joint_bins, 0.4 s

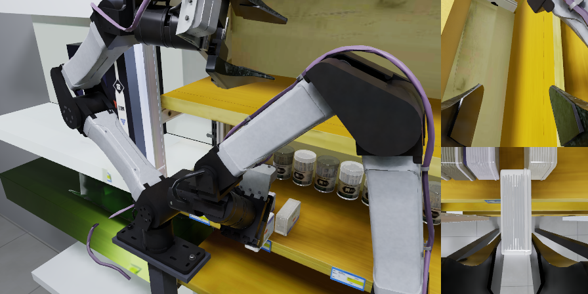R joints 91 104 60 -50 50 93, 101 60 41, 76 -3 -65, -1 -100 4, 29. L joints -96 35 69 -39 -23 62, 74 33 426, 29 -95 -8, -44 -6 -90, 84. Camera -388 -174 499, 76 49 -43, 54 -84 0

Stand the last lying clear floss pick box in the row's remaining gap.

129 129 129 126 129 131 54 128 128 128 128 128 128 247
